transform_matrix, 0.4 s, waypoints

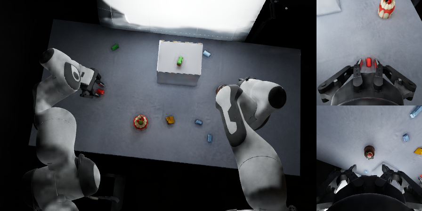R 738 -203 136, 35 24 -91, -57 82 0, 85. L 690 375 24, -9 -41 -91, -97 22 0, 42. Camera 366 62 1308, 21 3 -98, 11 -99 0
right matrix: -0.743 -0.572 0.348 0.738 -0.520 0.820 0.239 -0.203 -0.422 -0.004 -0.906 0.136; gripper: 0.085
left matrix: -0.204 -0.974 -0.094 0.690 -0.883 0.224 -0.413 0.375 0.424 -0.002 -0.906 0.024; gripper: 0.042

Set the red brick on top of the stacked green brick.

right matrix: -0.744 -0.567 0.354 0.738 -0.515 0.824 0.238 -0.203 -0.426 -0.005 -0.905 0.135
left matrix: -0.198 -0.975 -0.098 0.687 -0.883 0.220 -0.413 0.376 0.425 0.005 -0.905 0.024
